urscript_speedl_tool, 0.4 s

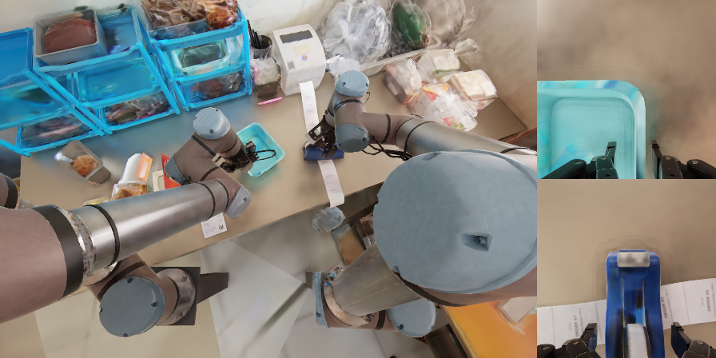R 217 727 420, 0 100 0, 5 0 -100, 76. L -78 735 349, 17 98 12, -77 21 -60, 37. Camera 777, 1 93 37, 100 -2 0

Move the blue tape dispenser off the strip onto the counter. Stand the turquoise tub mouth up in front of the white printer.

speedl(in_tool([0.000, 0.001, -0.003, 0.00, 0.00, 0.00]), a=5) # right
rq_move(209) # right
speedl(in_tool([0.002, 0.001, -0.001, 0.00, 0.01, 0.00]), a=5) # left
rq_move(255) # left
